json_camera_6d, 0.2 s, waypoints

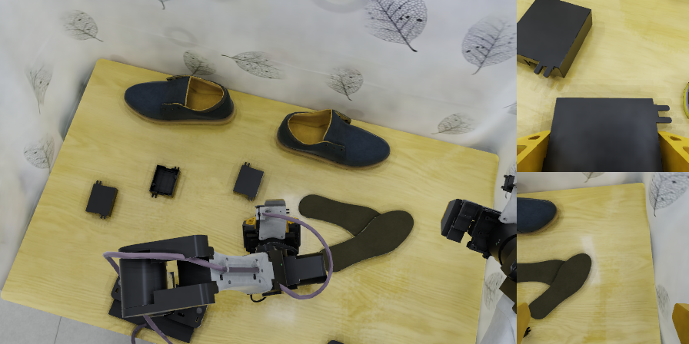R 360 82 743, 15 -18 97, 94 32 -9, 94. L 28 109 1044, -1 -51 86, 100 -4 -2, 64. Camera 1051, 0 -29 -96
{"right": {"position": [0.360, 0.082, 0.743], "rotation": [0.297, -0.929, -0.222, 0.943, 0.322, -0.087], "gripper": 0.094}, "left": {"position": [0.028, 0.109, 1.044], "rotation": [-0.045, -0.856, -0.514, 0.999, -0.043, -0.016], "gripper": 0.064}}

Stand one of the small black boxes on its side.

{"right": {"position": [0.360, 0.082, 0.743], "rotation": [0.297, -0.929, -0.223, 0.943, 0.322, -0.087], "gripper": 0.094}, "left": {"position": [0.029, 0.104, 1.047], "rotation": [-0.013, -0.823, -0.568, 1.000, -0.025, 0.013], "gripper": 0.023}}
